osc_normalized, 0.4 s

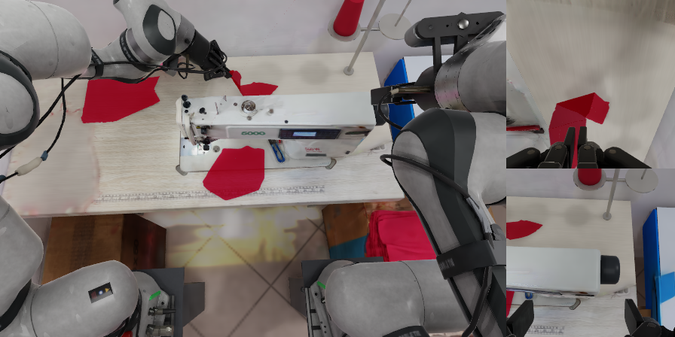R 353 -333 399, 48 -2 -88, 3 -100 4, 89. L 629 10 122, -2 -58 -81, 100 -9 4, 9. Camera 47 -31 896, 33 -3 -94, -6 -100 1

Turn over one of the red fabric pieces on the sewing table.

[0.000, 0.000, 0.000, 0.000, 0.000, 0.000, -1.00, 0.008, 0.299, -0.197, -0.126, 0.002, -0.008, 0.99]
